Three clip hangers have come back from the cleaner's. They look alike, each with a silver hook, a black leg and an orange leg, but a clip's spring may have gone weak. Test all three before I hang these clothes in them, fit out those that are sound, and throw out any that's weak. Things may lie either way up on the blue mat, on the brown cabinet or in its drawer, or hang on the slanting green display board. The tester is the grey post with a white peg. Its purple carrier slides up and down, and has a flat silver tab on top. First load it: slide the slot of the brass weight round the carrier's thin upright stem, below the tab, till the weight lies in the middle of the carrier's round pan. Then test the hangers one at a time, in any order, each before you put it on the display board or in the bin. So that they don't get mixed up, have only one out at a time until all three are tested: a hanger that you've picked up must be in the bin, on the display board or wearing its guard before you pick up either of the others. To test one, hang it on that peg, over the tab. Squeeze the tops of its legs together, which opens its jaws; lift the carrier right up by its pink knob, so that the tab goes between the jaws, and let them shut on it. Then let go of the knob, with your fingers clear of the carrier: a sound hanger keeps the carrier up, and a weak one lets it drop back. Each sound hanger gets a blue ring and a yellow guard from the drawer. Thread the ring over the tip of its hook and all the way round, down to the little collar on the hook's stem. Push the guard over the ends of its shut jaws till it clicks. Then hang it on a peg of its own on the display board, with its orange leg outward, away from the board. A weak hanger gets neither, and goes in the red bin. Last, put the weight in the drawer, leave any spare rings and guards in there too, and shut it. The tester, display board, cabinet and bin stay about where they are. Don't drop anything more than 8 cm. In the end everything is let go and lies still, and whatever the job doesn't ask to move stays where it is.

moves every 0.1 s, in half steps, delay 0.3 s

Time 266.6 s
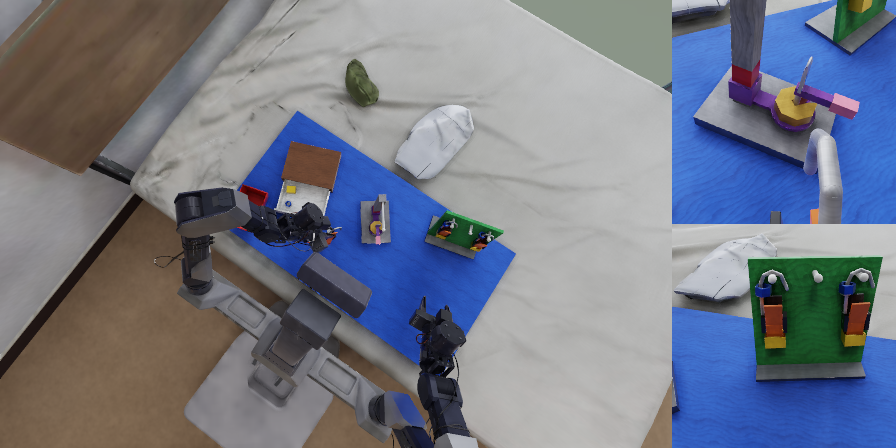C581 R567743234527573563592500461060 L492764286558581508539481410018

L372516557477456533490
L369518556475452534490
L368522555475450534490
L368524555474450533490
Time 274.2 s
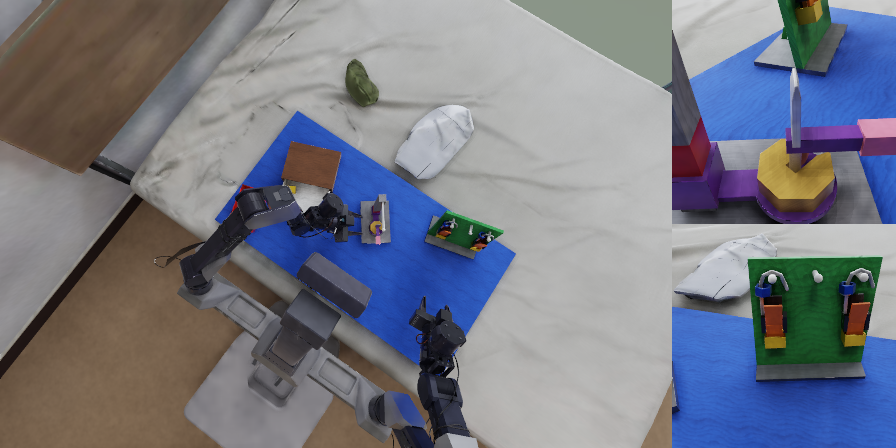C581 R567743234527573563592500461060 L521785293579561499498500400054

L528520495
L524522496
L524522496
L515516497
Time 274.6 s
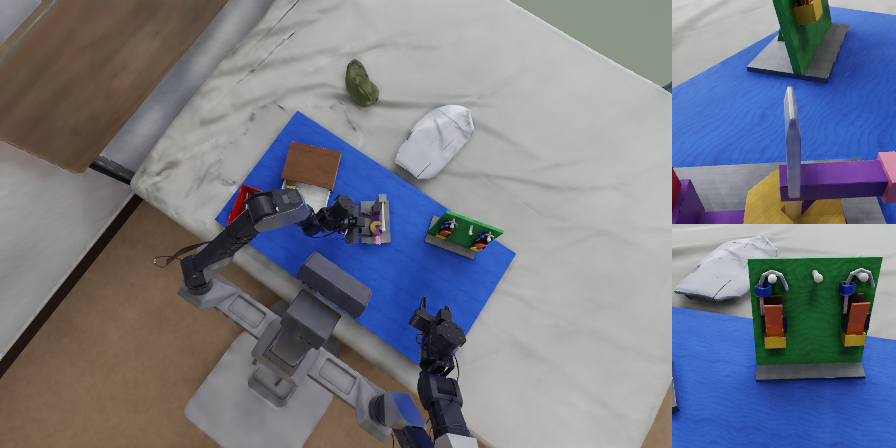C581 R567743234527573563592500461060 L529788293579561498497500400057

L505508497
hold
hold
hold
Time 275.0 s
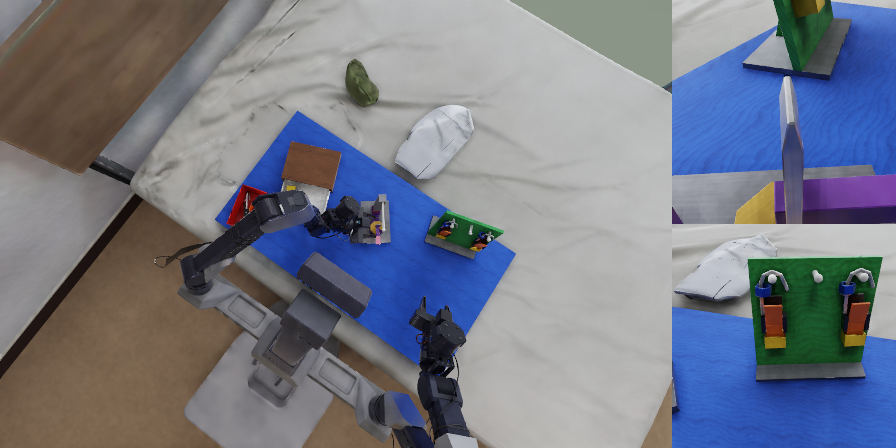C581 R567743234527573563592500461060 L532791292579561498497501400057

L500500500498500501460
L500500500498500501460
L502498499500500500460
L501498497500500500460
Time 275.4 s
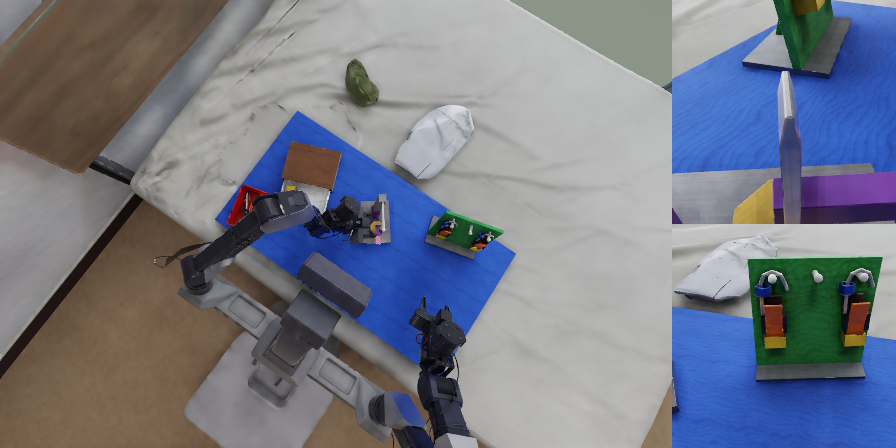C581 R567743234527573563592500461060 L532791292579562498498500400051

L501498497500502500460
hold
hold
hold
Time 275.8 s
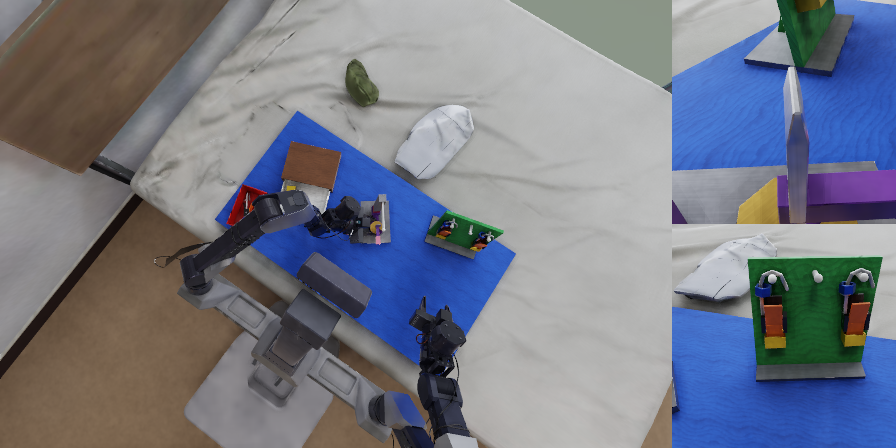C581 R567743234527573563592500461060 L532791293578562499498500400044

L501492497
L502484499
L487486514
L475488527501500497490
L467488540
L462490543
L455484548
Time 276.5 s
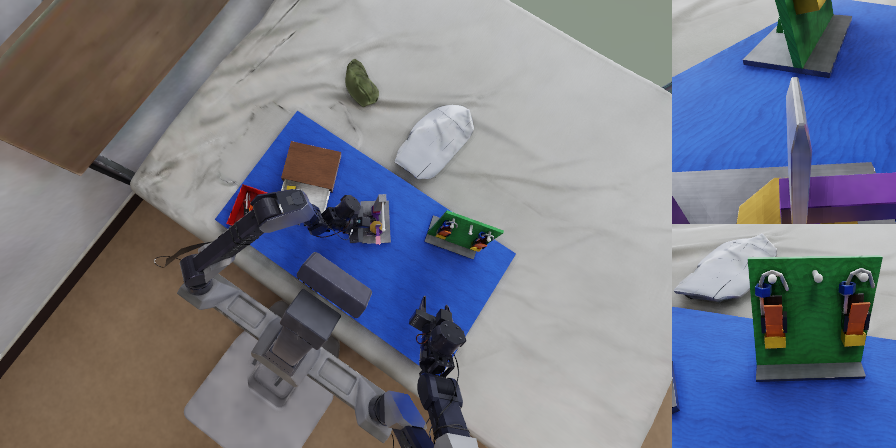C581 R567743234527573563592500461060 L531790293578562497497500400044

L454474553
L472474544
L490482524
L500490510
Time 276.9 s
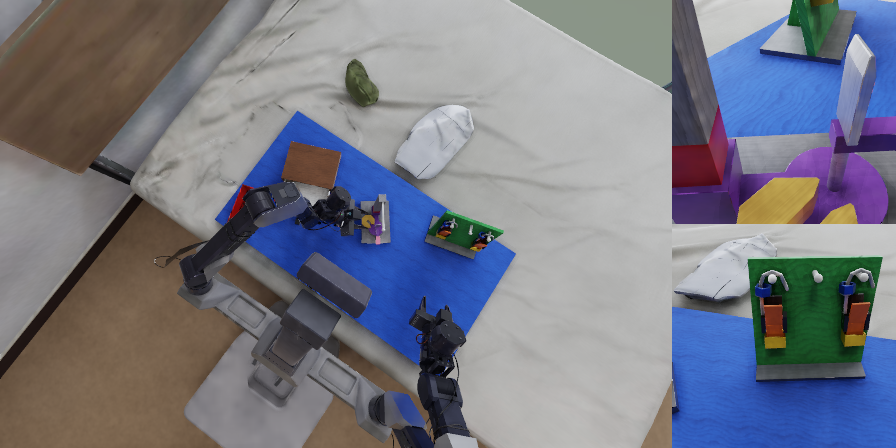C581 R567743234527573563592500461060 L523790299578563496496498400044

L504490502
L504490502
L504490502
L504490502
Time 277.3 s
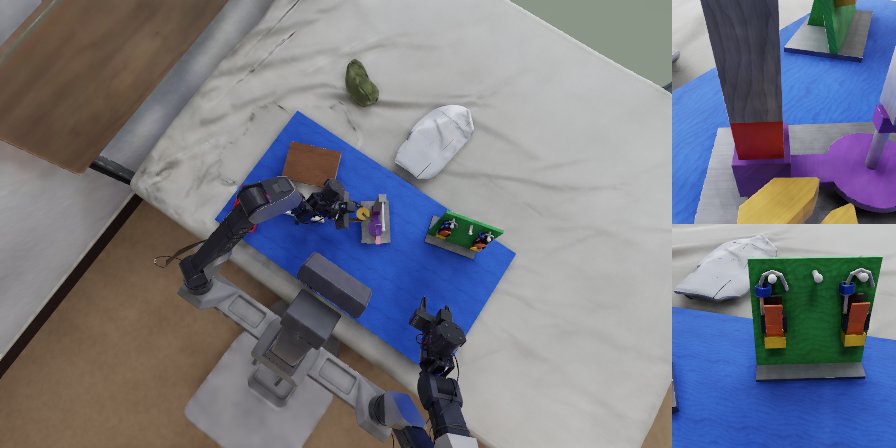C581 R567743234527573563592500461060 L520788304578563498498499400044

L504490502
L504492502
L501494502
hold
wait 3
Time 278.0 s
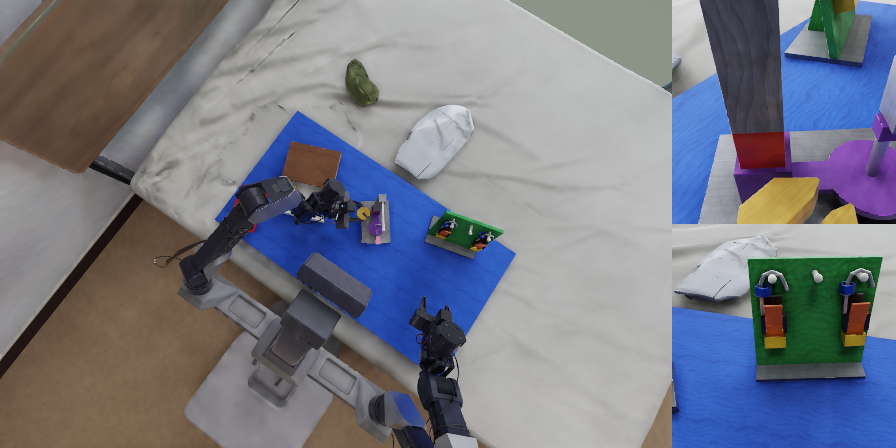C581 R567743234527573563592500461060 L520787304578562498498500400044

L469496512501500504490
L439492520501500509490
L400484538500498514490
L375478552501498516490
L366474556501496516490
L369472556502494513490
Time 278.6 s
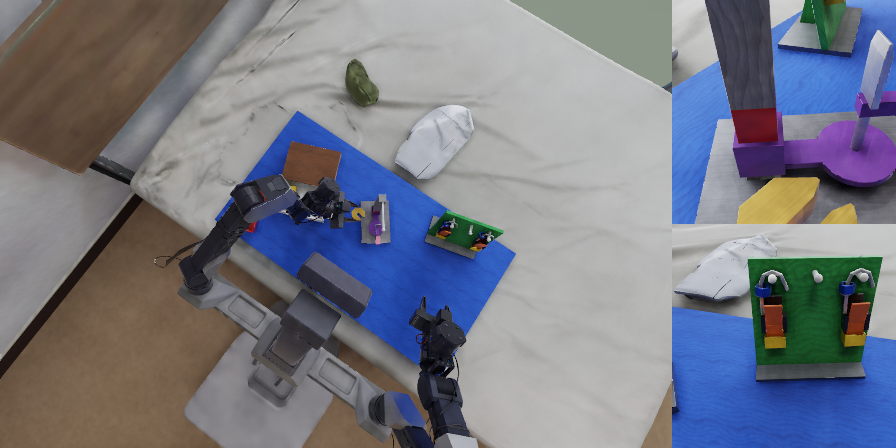C581 R567743234527573563592500461060 L513786305576565496495500400044

L394478544500494510490
L416484536500494507490
L454492522501496504490
L481498508
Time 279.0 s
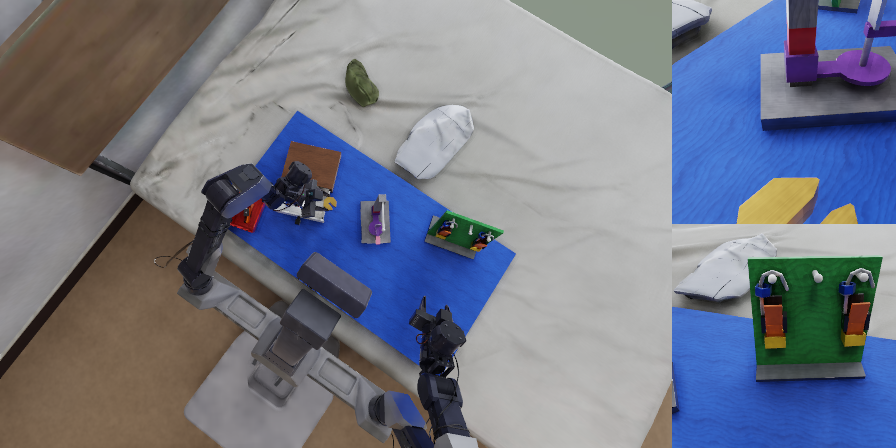C581 R567743234527573563592500461060 L489782314569572497495500400044

L496502501
hold
hold
hold
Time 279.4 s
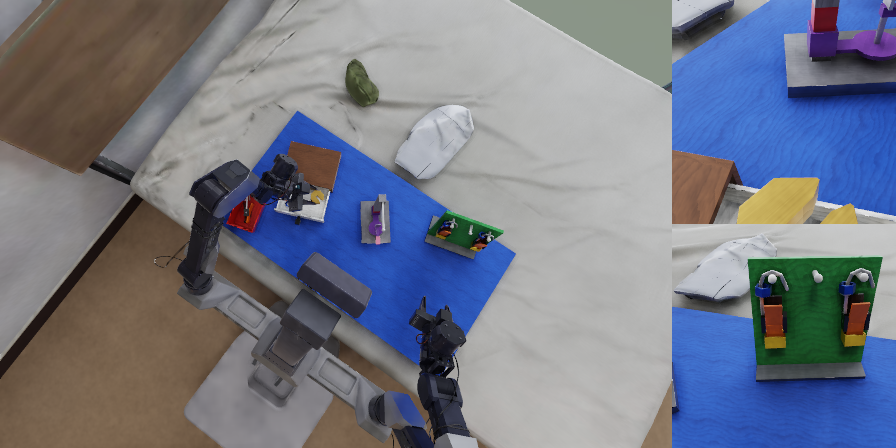C581 R567743234527573563592500461060 L481781317568574499498500400044

hold
L498530501
L501556502
L499572498
L495572493496502505490
L497552495
L498536497
L499518498
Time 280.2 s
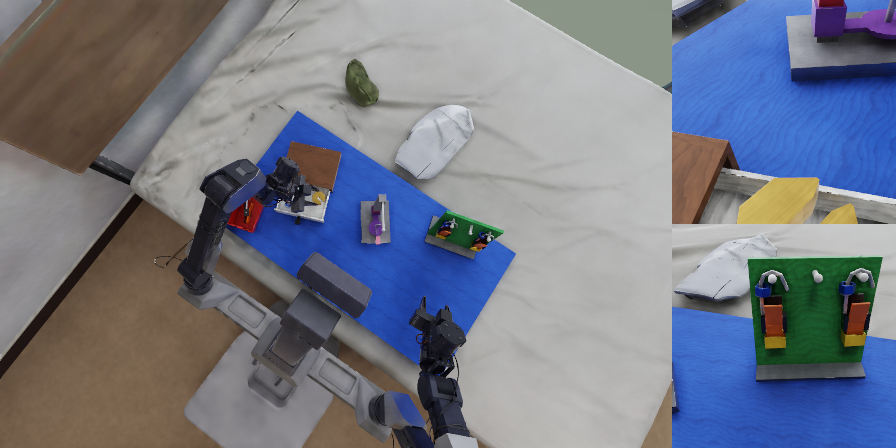C581 R567743234527573563592500461060 L482789318568573499497501400044

L498510501
L498504501
hold
hold
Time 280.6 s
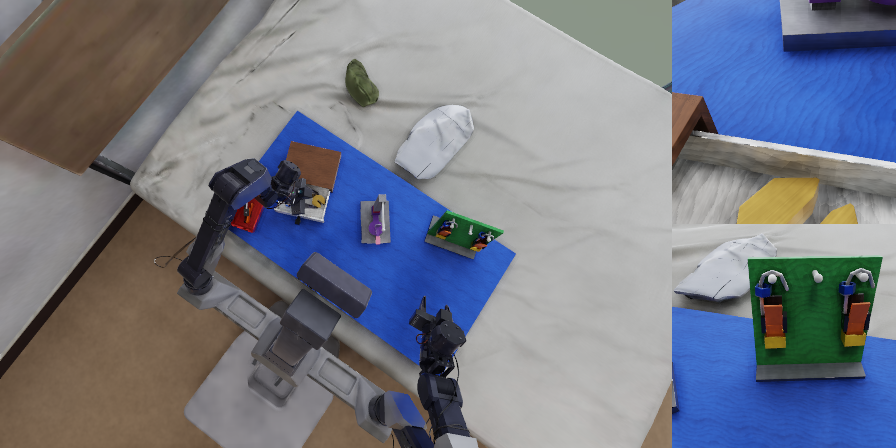C581 R567743234527573563592500461060 L481795317567574498497500400044

L500502500500500500514
L500502500500500500513
L498502501500500500511
L497504499
L497504499
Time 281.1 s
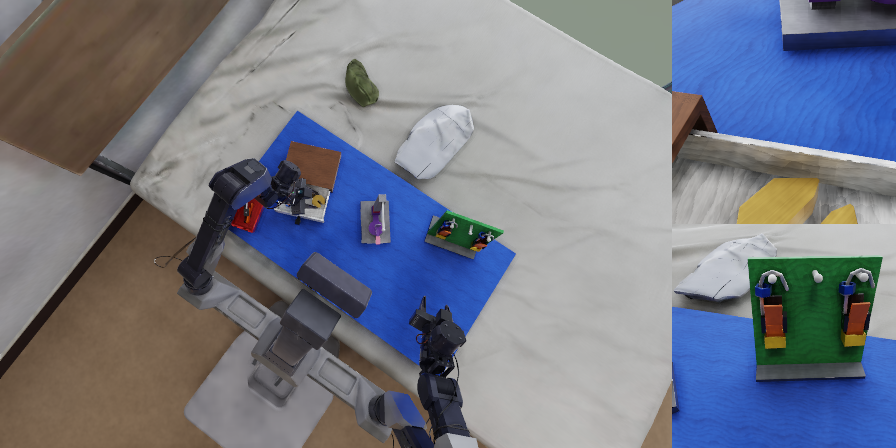C581 R567743234527573563592500461060 L481795317567574498497500400050

L499504498
L499504498
L496504498
L497504499
L484486499
L470468499
L462444494496494505500
L461432493496488508500
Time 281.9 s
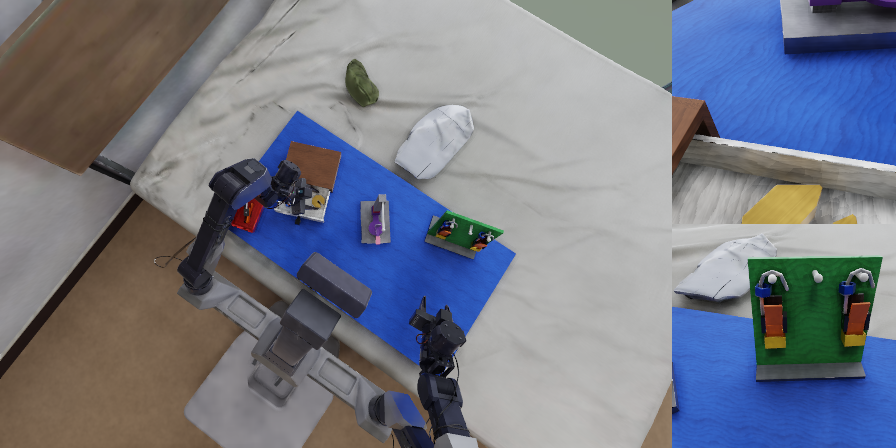C581 R567743234527573563592500461060 L482794317568574498496500400056

L463448467488472518500
L461472447482456527500
L463488426479452529500
L465492425482452527500
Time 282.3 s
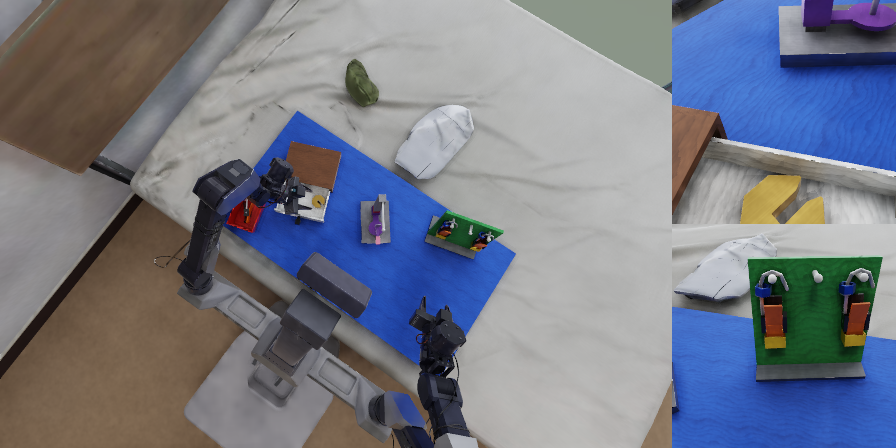C581 R567743234527573563592500461060 L475785316564576500503497400056

L468494429490450524500
L470498436494446523500
L478502440500446517500
L484506448505446514500
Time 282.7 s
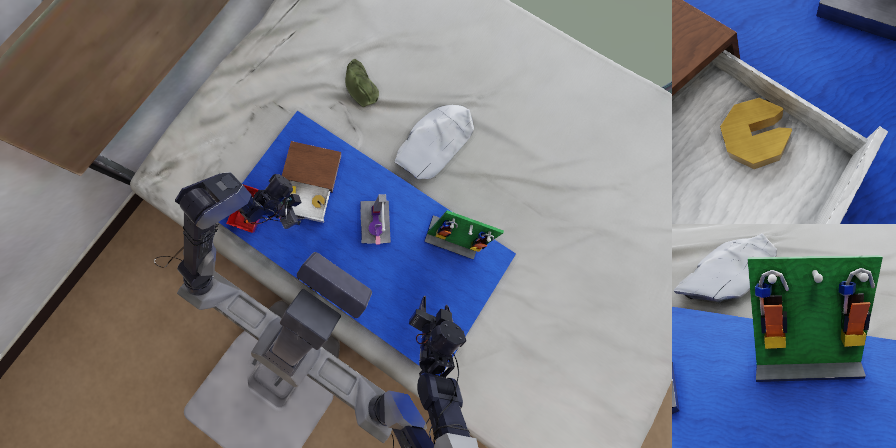C581 R567743234527573563592500461060 L468783306548587509537489408056

L488512455511446509500
L493516461515448504500
L496520466519452499500
L498522472521454495500
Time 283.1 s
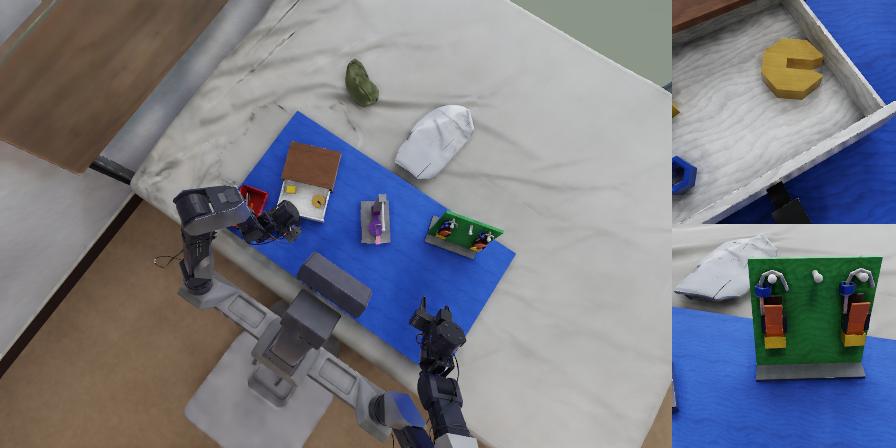C581 R567743234527573563592500461060 L463782297527591530578497437056

L499522477518466495500
L498522482514478495500
L495514489507490500500
L494510492
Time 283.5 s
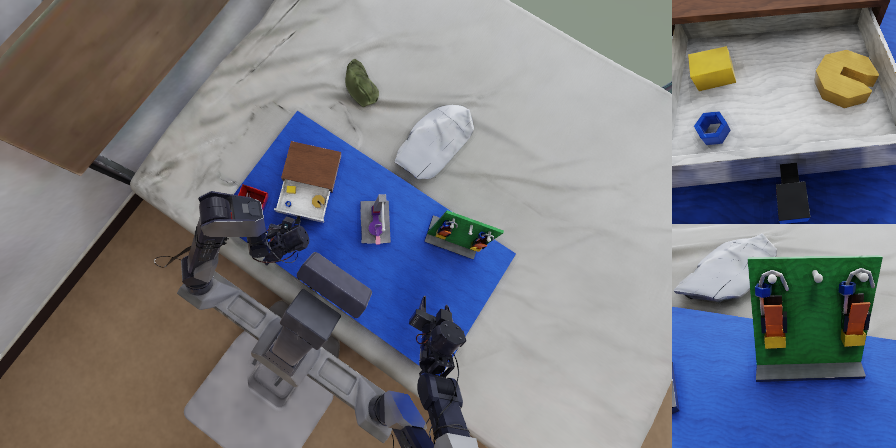C581 R567743234527573563592500461060 L463784293516585551595499470056

L495506496
L497504499
L497502499
L496504498
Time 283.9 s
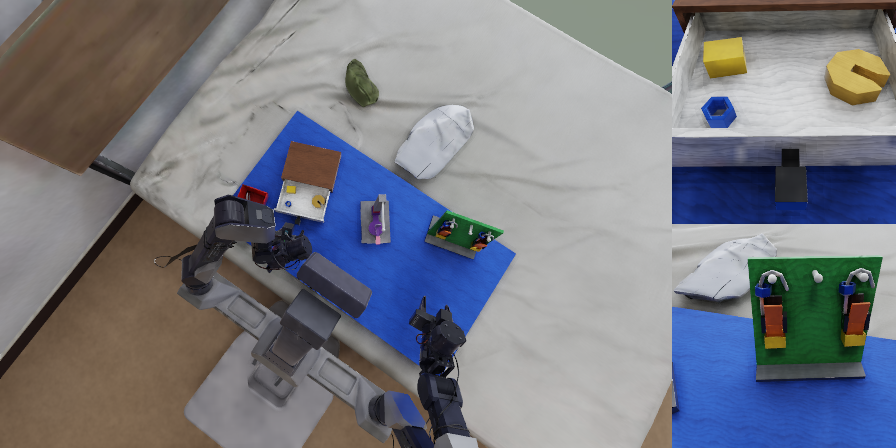C581 R567743234527573563592500461060 L463786291514582556597499477056

L496504498
L497502499
L497502499
L497502499
L496504498
L496504498
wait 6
L502524506500500500460
L503546515500500500460
L501544526499500503460
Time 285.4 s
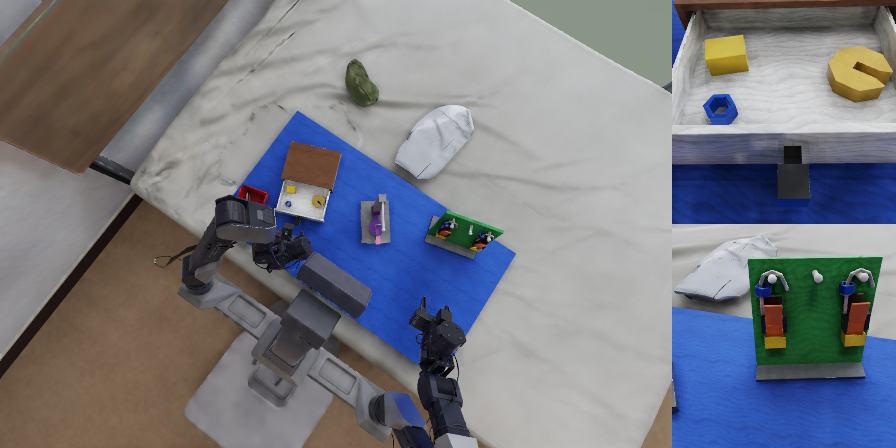C581 R567743234527573563592500461060 L462786291514582556597500477056

L501530536499500503477
L509512555500498500493
L515502567
L517496581
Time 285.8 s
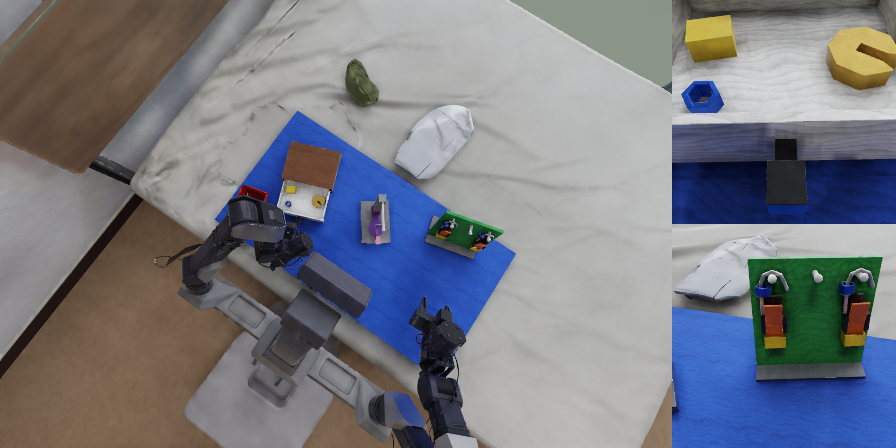C581 R567743234527573563592500461060 L463793293514582555597500476004

L520492588
L519492591
L520492588
L516492569
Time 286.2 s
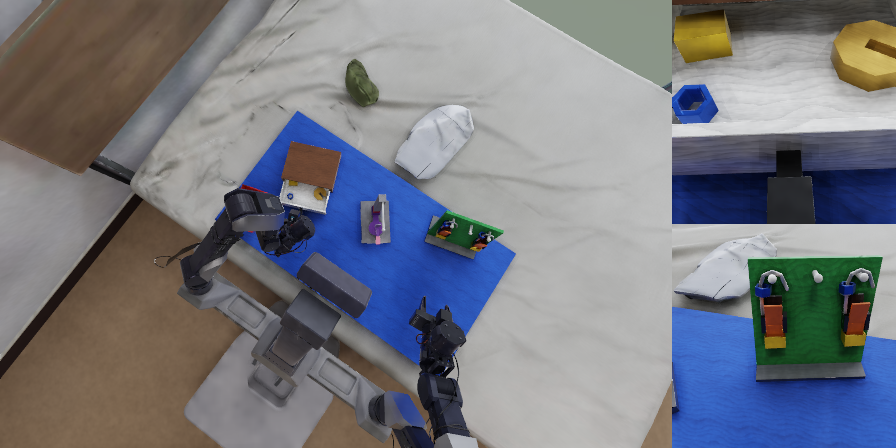C581 R567743234527573563592500461060 L466795304514583554597500475000

L511494551
L508494536
L507496534
L504496524
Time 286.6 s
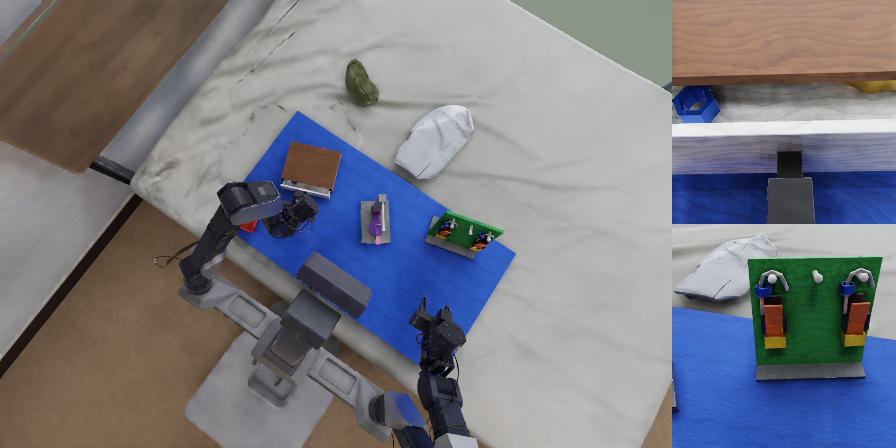C581 R567743234527573563592500461060 L469794318513583554597500476000

L503496515
L501496509
L503496508
L497488485
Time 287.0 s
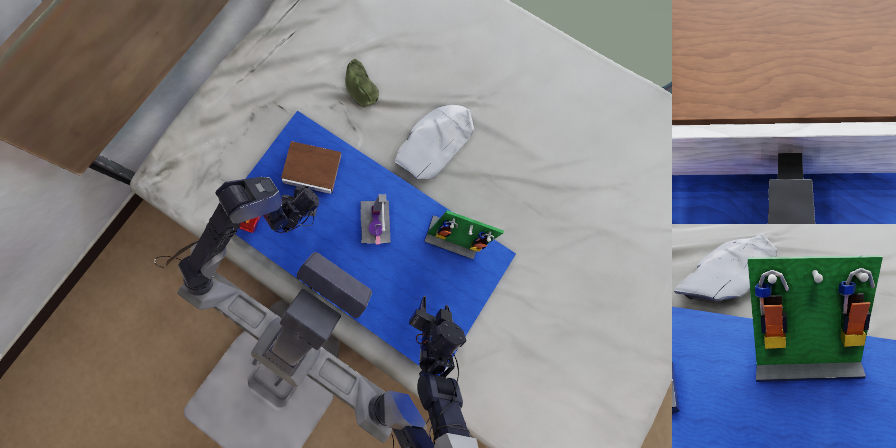C581 R567743234527573563592500461060 L470794322514583554597499477000

L492482464
L492486471
L501490487
L501494502
hold
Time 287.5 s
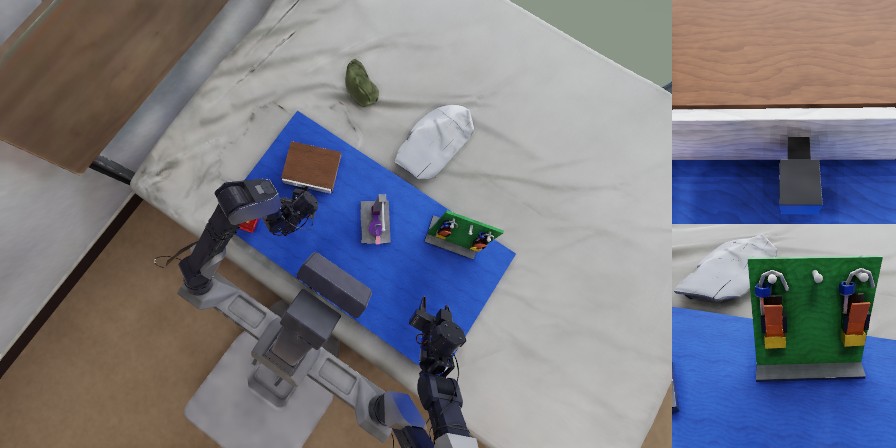C581 R567743234527573563592500461060 L469793320512582556598500478000

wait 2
L495478486500500500540
L491460470501500502540
L490440458500502500540
L493428451501502497529
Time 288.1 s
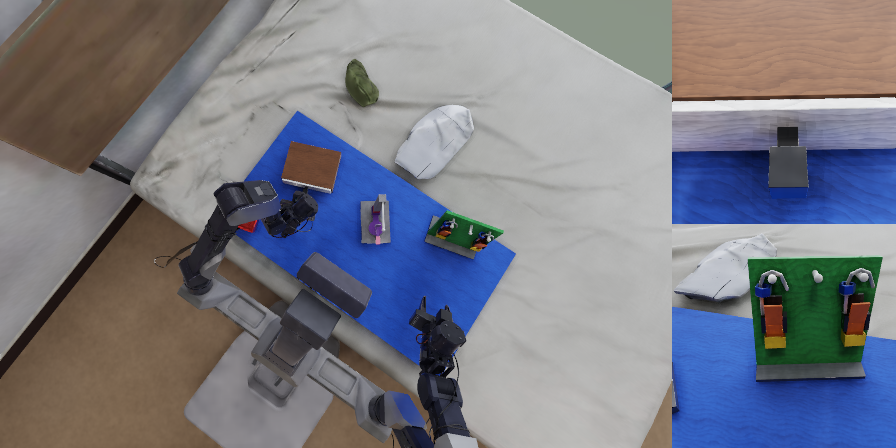C581 R567743234527573563592500461060 L469792318513582555597500477005

L495432457501502497516
L497442463501502497506
L499468481
L503486493
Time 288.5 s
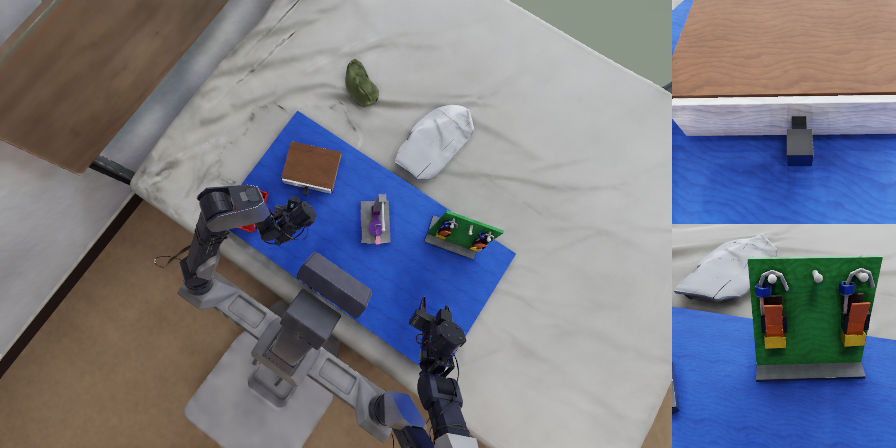C581 R567743234527573563592500461060 L466783311512582556598501478053

hold
hold
hold
hold
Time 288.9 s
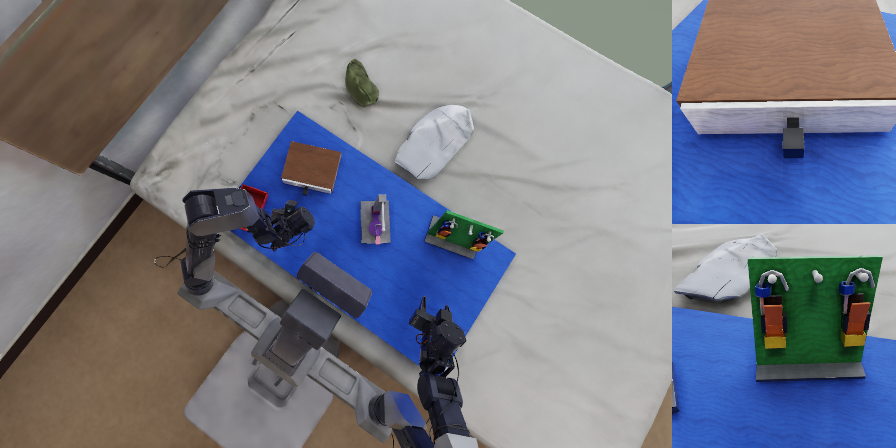C581 R567743234527573563592500461060 L466776306513582556597500477059

hold
hold
hold
hold
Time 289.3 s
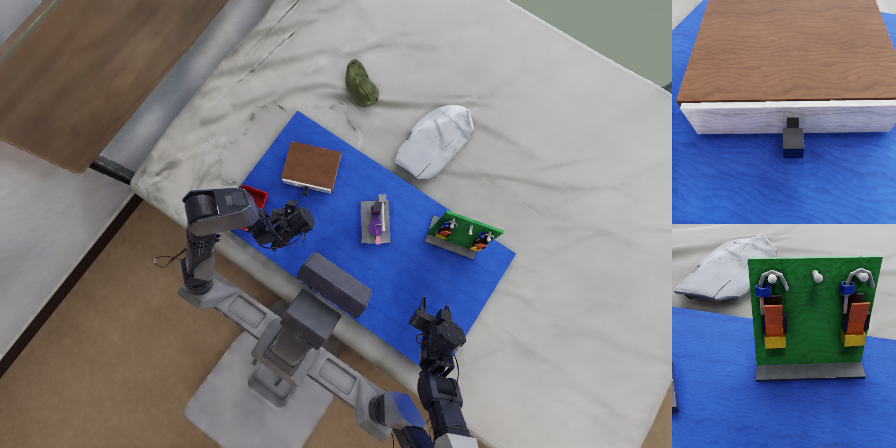C581 R567743234527573563592500461060 L466776306513582556597500477059

hold
hold
hold
hold
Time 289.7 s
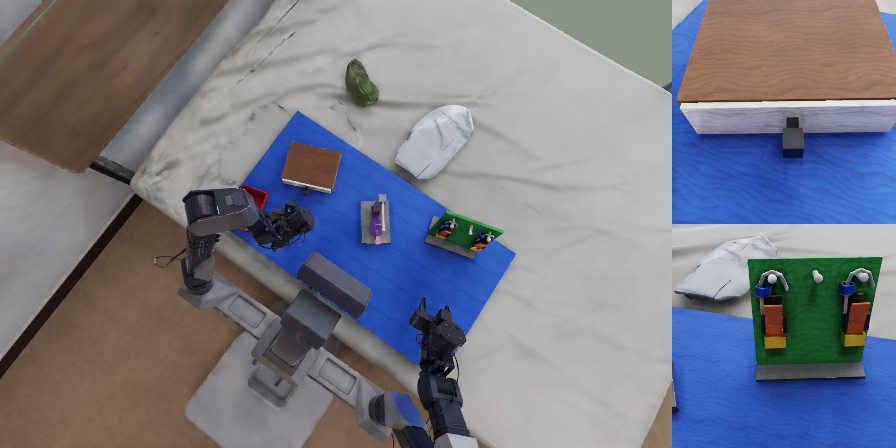C581 R567743234527573563592500461060 L466776306513582556597500477059

hold
hold
hold
hold
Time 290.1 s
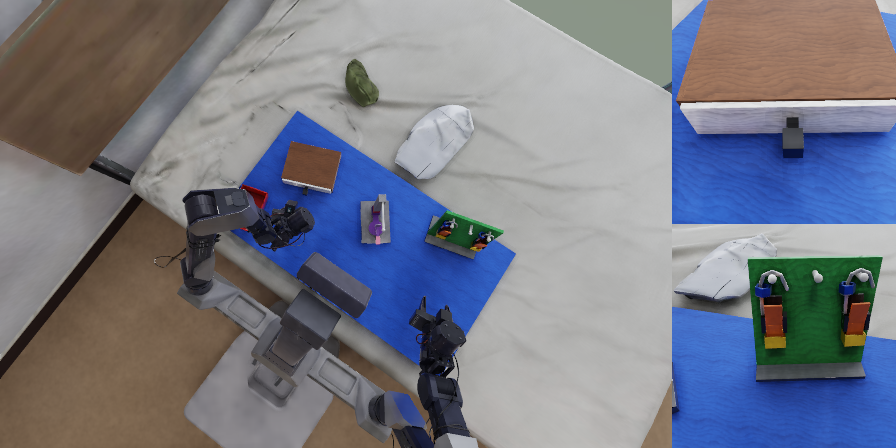C581 R567743234527573563592500461060 L466776306513582556597500477059

done
